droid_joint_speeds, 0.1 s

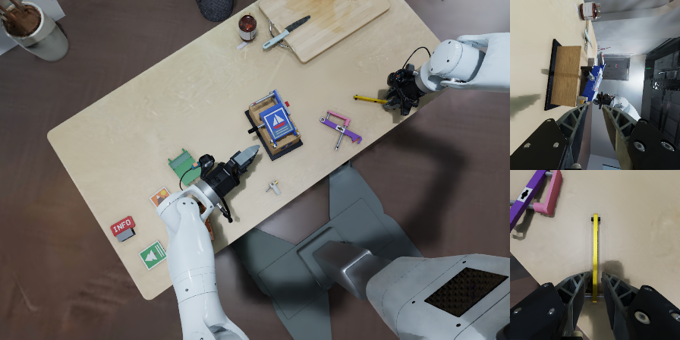R joints 15 -31 -58 -90 72 26 20, 399 -326 19, 16 18 -97, 74 -67 -1, 18. L joints 57 -43 -39 -67 -116 59 -29, 457 108 126, 21 -96 -18, 7 -17 98, 22. Camera 304 207 903, 14 -9 -99, -52 -85 0

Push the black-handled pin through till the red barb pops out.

[0.00, 0.00, 0.00, 0.00, 0.00, 0.00, 0.00, 0.74, 0.00, 0.00, 0.00, 0.00, 0.00, 0.00, 0.00, 0.71]
